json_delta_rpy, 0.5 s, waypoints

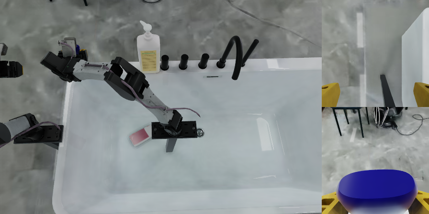R 344 130 620, 90 4 -43, 3 -100 -4, 55. L 215 366 678, 40 -1 -92, 0 -100 1, 74. Camera -279 -222 1495, 36 -3 -93, -4 -100 2

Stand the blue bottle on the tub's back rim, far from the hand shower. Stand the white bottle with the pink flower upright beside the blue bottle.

{"right": {"position": {"x": 6.5, "y": -9.5, "z": -11.9}, "rotation": {"roll": -2.8, "pitch": 0.0, "yaw": -1.1}, "grip": 0.15}, "left": {"rotation": {"roll": -0.2, "pitch": 0.0, "yaw": 0.0}}}
